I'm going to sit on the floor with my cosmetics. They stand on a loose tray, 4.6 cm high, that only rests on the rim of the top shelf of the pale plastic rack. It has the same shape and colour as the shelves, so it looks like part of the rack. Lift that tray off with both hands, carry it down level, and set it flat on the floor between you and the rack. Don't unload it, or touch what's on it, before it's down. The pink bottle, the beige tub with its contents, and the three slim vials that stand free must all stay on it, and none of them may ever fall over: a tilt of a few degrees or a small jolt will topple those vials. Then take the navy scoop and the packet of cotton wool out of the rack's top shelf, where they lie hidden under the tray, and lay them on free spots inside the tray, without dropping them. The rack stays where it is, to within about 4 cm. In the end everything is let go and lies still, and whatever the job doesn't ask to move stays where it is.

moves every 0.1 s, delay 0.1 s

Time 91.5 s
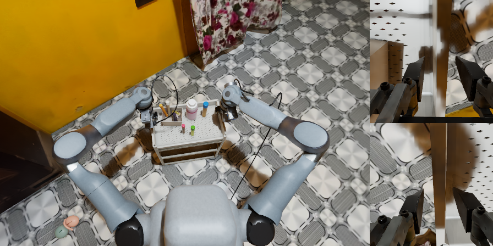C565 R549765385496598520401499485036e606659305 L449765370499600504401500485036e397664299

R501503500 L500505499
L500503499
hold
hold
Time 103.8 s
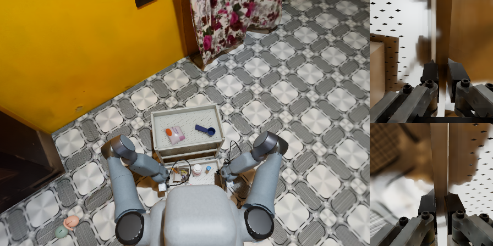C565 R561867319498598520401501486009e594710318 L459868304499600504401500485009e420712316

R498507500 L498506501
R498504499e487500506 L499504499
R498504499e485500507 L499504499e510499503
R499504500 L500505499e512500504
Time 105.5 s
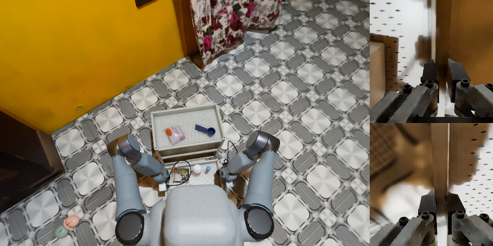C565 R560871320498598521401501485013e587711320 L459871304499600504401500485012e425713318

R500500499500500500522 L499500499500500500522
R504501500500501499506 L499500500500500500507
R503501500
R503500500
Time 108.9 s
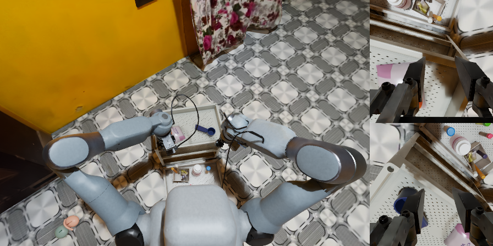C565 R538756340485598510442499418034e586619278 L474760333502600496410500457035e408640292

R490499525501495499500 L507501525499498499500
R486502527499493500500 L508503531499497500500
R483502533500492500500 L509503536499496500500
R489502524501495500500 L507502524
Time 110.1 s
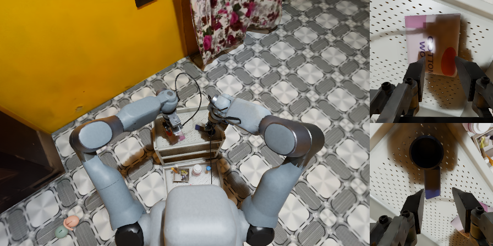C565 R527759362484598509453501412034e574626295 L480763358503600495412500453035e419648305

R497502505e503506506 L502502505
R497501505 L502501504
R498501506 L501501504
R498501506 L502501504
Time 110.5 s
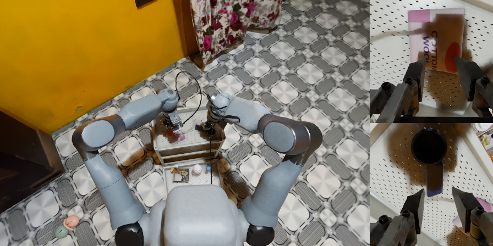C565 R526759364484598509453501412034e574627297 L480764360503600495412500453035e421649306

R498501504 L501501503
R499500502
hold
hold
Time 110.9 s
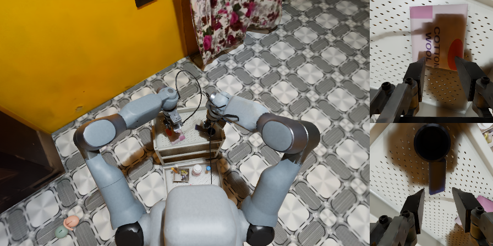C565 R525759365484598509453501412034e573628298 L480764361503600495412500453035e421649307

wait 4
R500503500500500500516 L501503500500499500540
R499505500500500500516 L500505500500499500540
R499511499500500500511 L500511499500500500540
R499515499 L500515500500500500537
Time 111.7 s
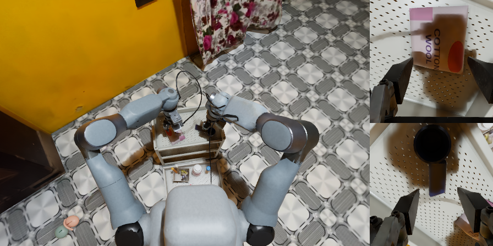C565 R525761365484598510453501412049e573629299 L481765361503600495412500453076e421650308

R499519498 L498519499500500500526
R499520497 L498521500500500500514
R500521497e507514511 L498521500
R500519498e508514511 L498519500e498514506
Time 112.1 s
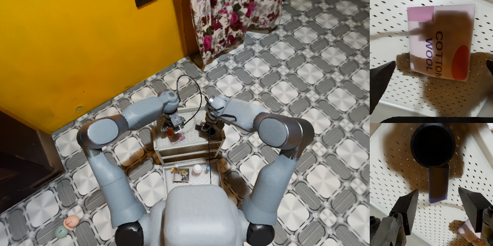C565 R525769365485598510453501412050e573632302 L481773360503600494412500453101e422654310

R499514497 L499513500e496512505
R499510499 L500510500
R500509500 L499508501
R500508499 L499508501
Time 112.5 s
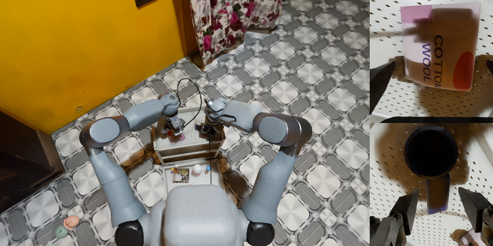C565 R525774364484598509453500412050e574636305 L481778360503600494412500453101e421657311

R500506500 L499507501
R500506500e506506504 L499507502
R500504500e506506503 L498505502
R500504500 L498504501
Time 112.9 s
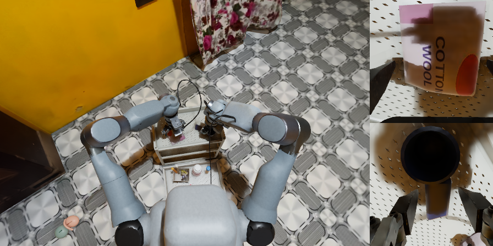C565 R525776364484598509453500412050e575638306 L481780360503600494412500453101e421659312

R500504501 L499505501
R500505501 L499506501
R500503501 L498504501e497506502
L498502501e496505501
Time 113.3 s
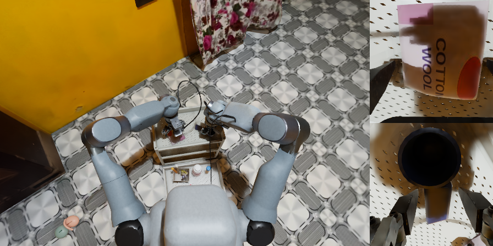C565 R525777364485598509453500412050e575639307 L481782360503600494412500453101e421659312

hold
hold
hold
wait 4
R500500500500499500460 L500500500500500500460
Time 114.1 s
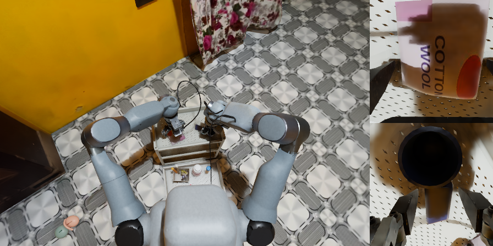C565 R525777364484598509453501412050e575639307 L480782360503600494412500453101e421660312

R500500500500499500460 L500500500500500500460
R500500500500500500461 L500500500500500500460
R501500500500500500473 L500500500500500500460
R501500500500500500473 L500500500500500500460
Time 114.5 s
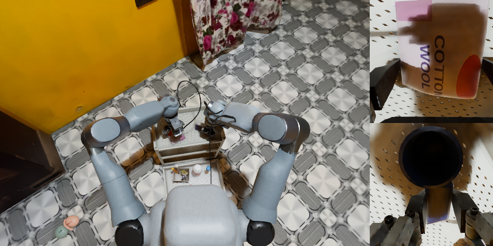C565 R525777364484598509453501411028e575639307 L480782360503600494412500453090e421660312

R500500500500500500473 L500500500500500500460
R500495500 L500495500
R500490500 L500490500
R500480500 L501480501
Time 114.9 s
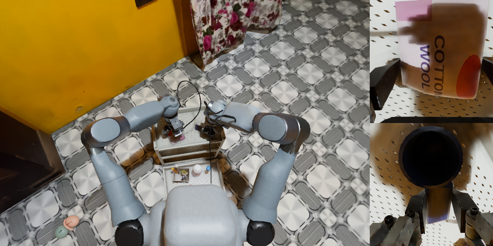C565 R525776364484598509453500412028e576637306 L480781360503600494412500453090e420659312

R500473500 L502472501
R499468501 L502467502
R499467500 L501466501
R499473500 L501473501
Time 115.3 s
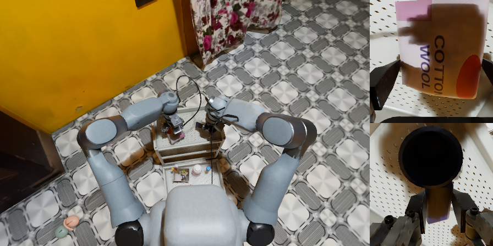C565 R525765364484598509453500412028e576633302 L480769360503600494412499453090e419655309

R499480501 L502480501
R500490500 L501489500
R500496500e494496497 L501495501
Re494497499
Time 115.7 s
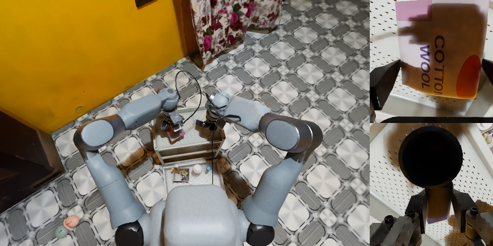C565 R525760364484598509453500412028e576630298 L480764360503600494412500453090e419652308

hold
hold
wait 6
R501499494 L500499493
R503498488 L500498487
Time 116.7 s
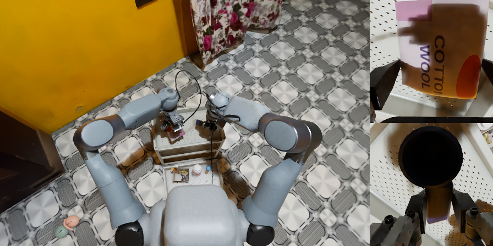C565 R525759363484598509454501411028e576628297 L480764360503600494412500453090e418651307

R508498478 L500498475
R511498470 L500498466
R508498474e503488483 L500499471
R508499474499502500490e500487483 L500500471
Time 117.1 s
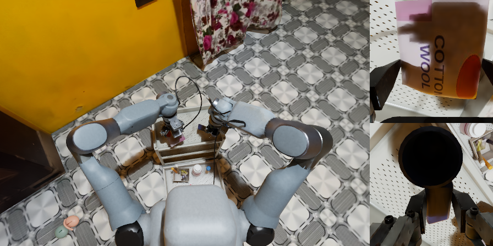C565 R528759354484598509453500412028e580625291 L481763349503600494412500453090e414649303

R511499470500505499490 L500500467500502500490
R512500467500506499490 L499500463
R511501466499508500490 L499501463500503500490
R511502466499512500490 L499502463500504500490
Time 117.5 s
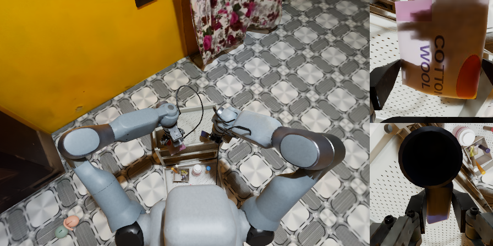C565 R533758342485598510445500416028e582620283 L481762336503600494411500455090e410646299

R511503467500512500490 L499503464500505500490
R512505467500512500490 L499504464500505500490
R512507466499513500490e498490480 L499505463500505500490
R512507467499513499490e498491482 L499506464500505500490
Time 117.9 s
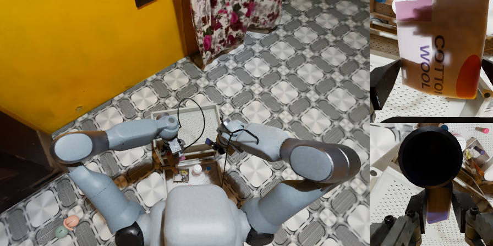C565 R537760331486598513432500427028e584617276 L481764324503600494409500460090e407644295

R512510468500513499490 L499509465500505500490
R511514468500513500490 L499511464500504500490e493506499
R511515468499512499490 L499511465500504500490e494507501
R510519472499512499490e510506506 L500516466499505500490
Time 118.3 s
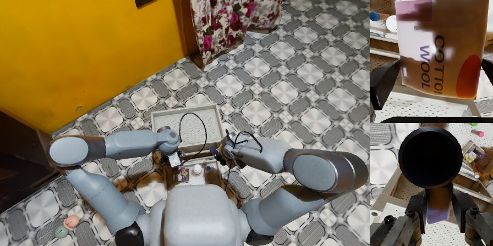C565 R542765318490598515417500444028e584615272 L481767308502600495406500465090e405645294

R509524475499513500490e514511516 L499520467499505500490
R507526474498513501490 L498521469499505500490
R507530480499513500490 L497526473499505500490
R506534485499513499490 L497532477499504500490
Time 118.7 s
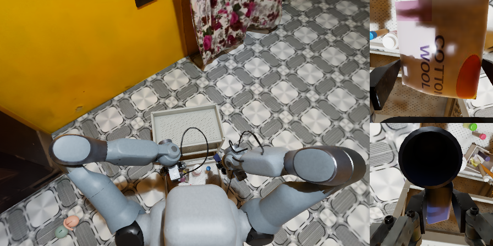C565 R545774311493598519408500461028e586620279 L482775298503600495404501472090e407648297

R505534485498512499490e507528541 L497532479499504501490
R504534487498512500490e511533541 L497533482499504501490
R502535488498514501490 L498535485499504500490
R503534490498513500490 L496535486499504501490
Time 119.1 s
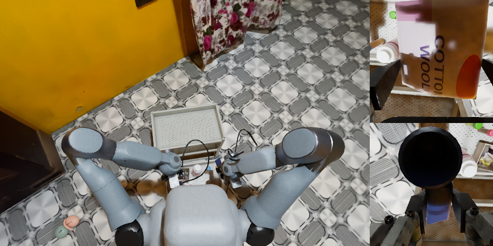C565 R548788307497598519402501480028e587631295 L482789292502600495403501477090e411655305

R502534492499512500490 L497535488499504501490e512528520
R502535494499513500490 L498536489499504500490e511531519
R502535493498513500490e508545530 L498536489498503500490
R502535495499510500490e508546526 L497536491499503501490
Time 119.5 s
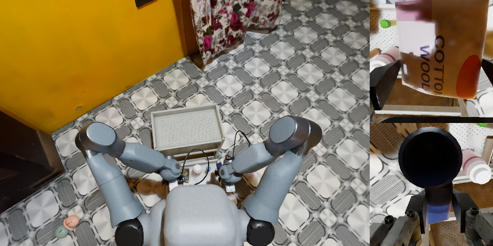C565 R549801305501598519400501499028e586647309 L481802288501600494401500483090e417665312

R501536495499509500490 L498537494500503500490
R501534495499508500490 L498536493
R501535497499504500490 L497536494
R501536498 L498537496
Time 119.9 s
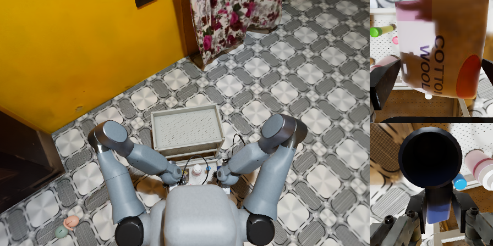C565 R549814303502598518400500509028e587664317 L481817287502600494401501486090e422677318

R501535499e504541511 L498536497e503537506
R502535499e507541508 L498536498e500538504
R501536499 L498537498
R501535500 L499536500
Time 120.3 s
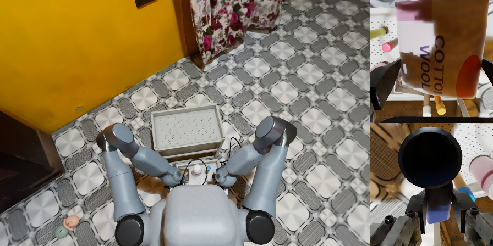C565 R550828303502598517400501509028e587679321 L481831287502600494401501486090e424690320

R500535500 L498537500
R500536500e505539501 L498538501
R501534500e507538498 L498536500
R502535499 L498536501
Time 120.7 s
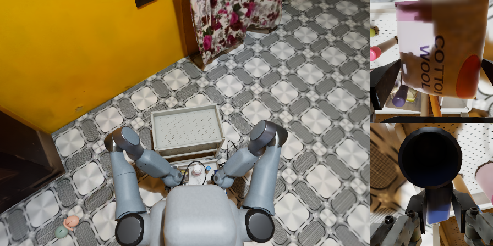C565 R549842303502598518400501509028e586693323 L481845287501600494401501486090e427701321

R501536500 L499537501
R500534500 L498536501
R500532500 L499534501
R500530500e500528495 L498531501
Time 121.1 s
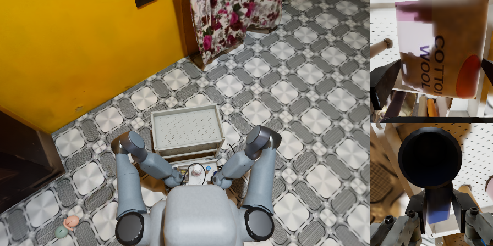C565 R549855303502598517400501509028e585704322 L480859288501600494401500486090e430711320

R501526500e501525495 L498527501
R502517500 L499518500
R501514500 L500515500
R500514500 L500514499
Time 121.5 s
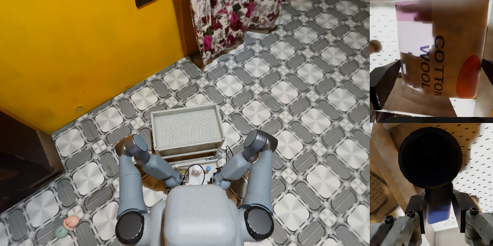C565 R550863303502598518400501509028e585712321 L480867289501600494401500485090e432718319

R500513500 L499513499
R500510500 L499511499
R500509500 L500509499e508505500
R500507500 L500508498e509503500
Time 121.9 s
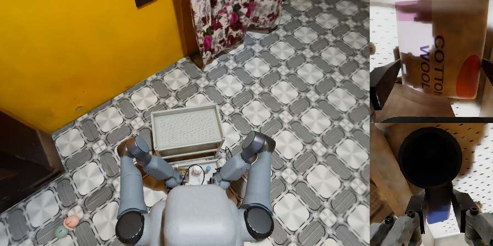C565 R550867303502598518400501509028e584715321 L480871290501600494401501485090e434720318

R500504500 L499504498
R500504500 L498504499
R500506499 L499505498
R500506499 L500506498
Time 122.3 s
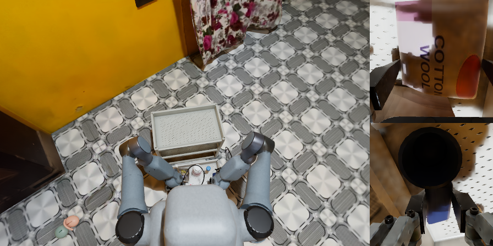C565 R550868303502598518400501509028e583717320 L480873290501600494401500485090e436721318

R500506500 L500506498
R500504500 L499504498
R500502500 L498502498
L499501498
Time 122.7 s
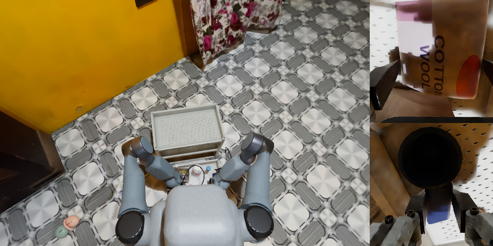C565 R550870303502598518400501509028e583718320 L480874290501600494401500486090e438721319

L500501498
L500501498
L500501498
hold
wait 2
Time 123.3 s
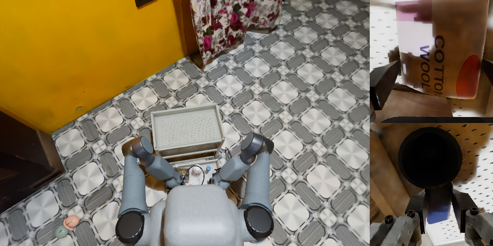C565 R550870303502598517400501509028e583718320 L480874289501600494401500486090e438721319

hold
R500500500500500500519 L500500499500501500514
R500500500500500500519 L500500500500501500513
R500500500500500500516 L500500500500500500510
R500500500500500500505
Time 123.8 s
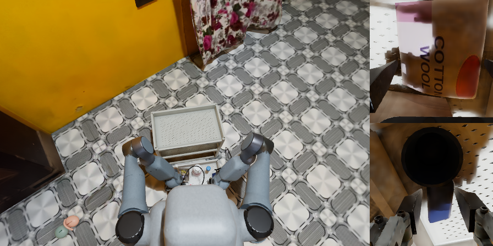C565 R550870303502598517400501509044e583718320 L480874289501600494401500486101e438721319

hold
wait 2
R500494498 L500493501
R500487497 L500487501
R501473495 L498473502
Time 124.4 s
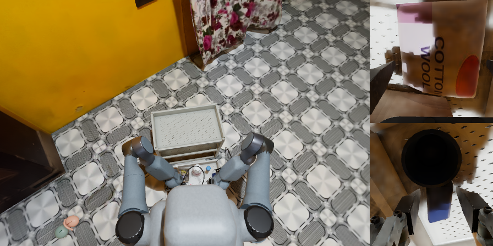C565 R549868302502598517400501509045e584715320 L480872289501600494401501487101e437718319

R503462494 L497462503
R506453493 L494452503
R508449493 L491448502e474459503
R514449495 L486448500e469458499
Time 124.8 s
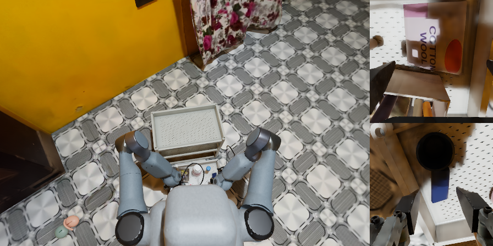C565 R552851300502598517400501509045e589702321 L477855290501600494401500486101e431705321

R517449496e532454487 L484449499
R522453498e538455480 L480453498
R524456498 L475457497
R520468500 L477469496
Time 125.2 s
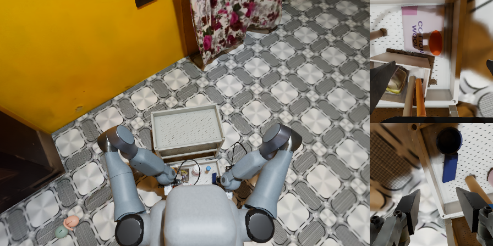C565 R560832300502598517400501509045e600686316 L469836290502600494401501486101e421689319

R515478501 L483478497
R507489500e515490487 L491489498
R503496500e511499492 L497496499
L499500500
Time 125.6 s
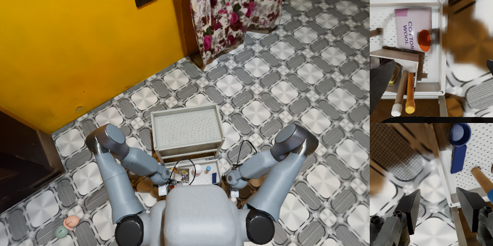C565 R564827301502598518400501509045e606677311 L465831289502600494401501486101e416682316

R499500498
R499500498
hold
hold
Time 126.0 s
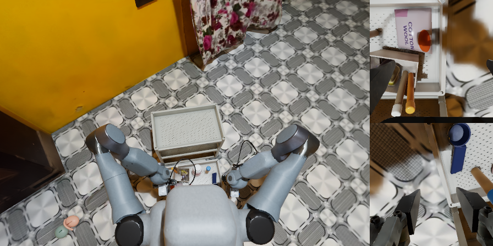C565 R564827301502598518400501509045e607678311 L465831289502600494401501486101e416682316

hold
hold
hold
hold
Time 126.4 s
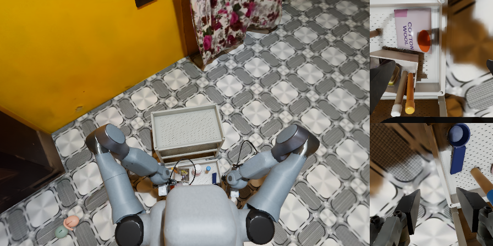C565 R564827300502598517400501509045e607678311 L465831289501600494401501486101e416682316

hold
hold
hold
hold
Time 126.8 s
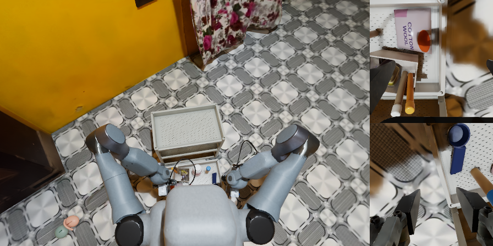C565 R564827300502598517400501509045e607678311 L465831289501600494401501486101e416682316

done
